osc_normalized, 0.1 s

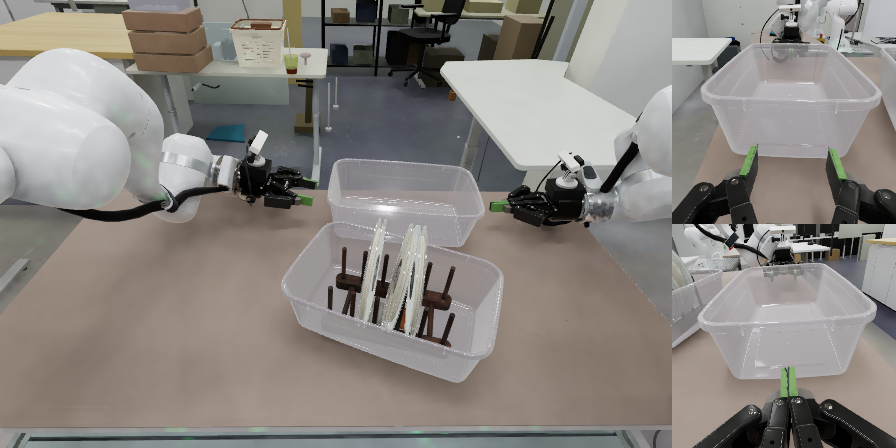R 589 -375 67, 12 98 -14, 99 -12 0, 0. L 638 40 66, -12 -98 -13, -99 13 1, 64. Camera -83 6 544, 78 -3 -62, -2 -100 2

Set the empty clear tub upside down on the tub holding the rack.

[0.009, 0.060, 0.001, 0.000, 0.000, 0.000, 0.99, -0.005, -0.057, 0.002, 0.000, 0.000, 0.000, -0.48]
